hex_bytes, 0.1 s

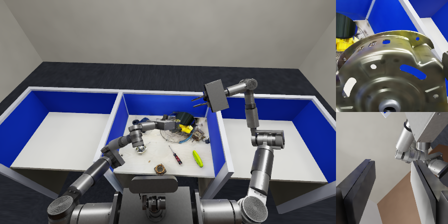R 142 598 590, -95 27 -18, 32 69 -65, 26. L 36 807 623, 68 52 52, 74 -47 -49, 78. Camera 1292, 0 75 66, 100 0 0

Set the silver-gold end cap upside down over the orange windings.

800800800800800800AEE5D466394593568C7718A0
